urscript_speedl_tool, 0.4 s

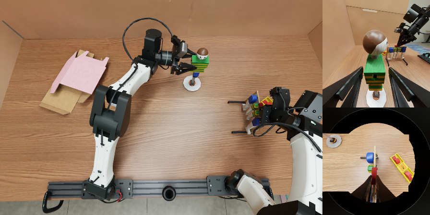R 392 640 229, 1 82 57, 100 0 -1, 11. L 129 594 416, 99 10 -7, -7 2 -100, 57. Camera 784, 0 94 35, 100 0 0

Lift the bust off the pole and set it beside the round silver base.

speedl(in_tool([0.000, 0.000, 0.000, 0.00, 0.00, 0.00]), a=5) # right
rq_move(255) # right
speedl(in_tool([-0.003, 0.001, 0.005, 0.00, 0.00, -0.01]), a=5) # left
rq_move(97) # left
